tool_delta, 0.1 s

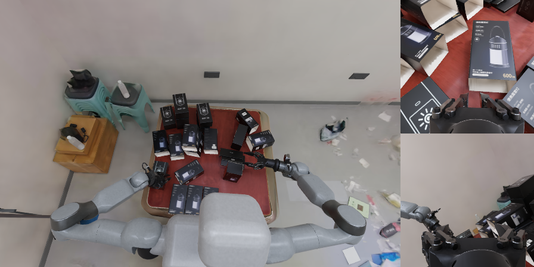R 281 1060 416, -96 8 26, 27 45 85, 89. L -172 1286 363, 48 81 35, 59 -1 -80, 22. Camera 1368, 2 88 48, 100 -2 0

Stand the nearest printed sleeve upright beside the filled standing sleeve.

R500500500500500500501 L510491512498500506501
